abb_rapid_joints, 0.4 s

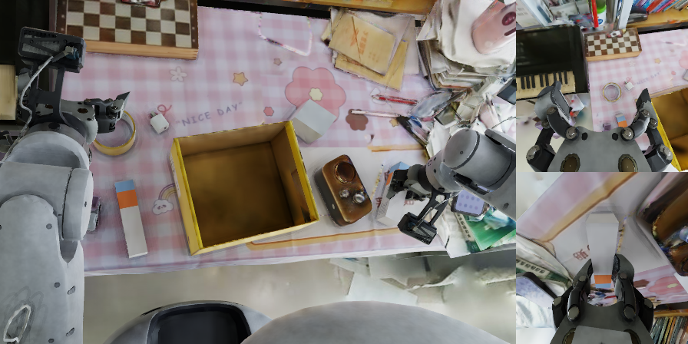R joints -17 -19 -8 -96 -155 -48 -41, 336 -381 43, -1 1 -100, 46 89 0, 34. L joints 88 -84 -94 -126 78 -6 -64, 462 258 238, 81 -9 -57, -12 -99 -1, 121. Camera 155 192 870, 26 -29 -92, -9 -96 27
T_ROB_R: MoveAbsJ [-16.7,-19.3,-8.4,-96.5,-154.9,-48.2,-40.9], vmax, fine, tool0;
T_ROB_R: g_MoveTo 33.7;
T_ROB_L: MoveAbsJ [88.0,-83.7,-94.2,-126.1,78.2,-5.9,-64.0], vmax, fine, tool0;
T_ROB_L: g_MoveTo 120.6;

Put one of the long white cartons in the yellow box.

T_ROB_R: MoveAbsJ [-5.3,-12.6,-7.7,-107.2,-160.3,-56.9,-53.7], vmax, fine, tool0;
T_ROB_R: g_MoveTo 0.0;
